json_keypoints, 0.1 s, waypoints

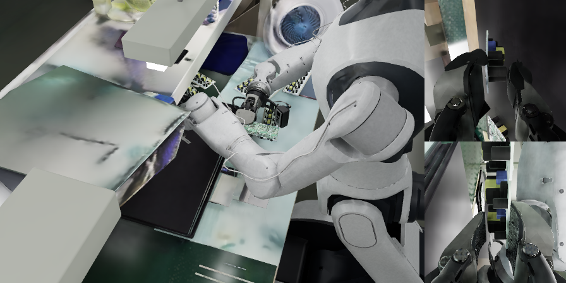R 304 -25 162, 0 100 0, 1 0 100, 17. L 611 22 100, 83 -8 -56, -56 0 -83, 16. Camera 90 878 1044, 23 -66 -72, -94 -33 0
{"right": {"points": [303.6, -144.5, 161.4, 303.6, -24.5, 143.2, 304.0, -24.6, 180.0]}, "left": {"points": [512.0, 31.0, 166.4, 601.3, 21.8, 84.8, 621.4, 21.7, 114.8]}}

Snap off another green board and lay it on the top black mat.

{"right": {"points": [303.0, -144.3, 160.6, 303.3, -24.2, 150.9, 303.5, -24.3, 170.9]}, "left": {"points": [515.9, 27.9, 158.0, 609.7, 19.4, 83.0, 620.8, 19.4, 99.7]}}
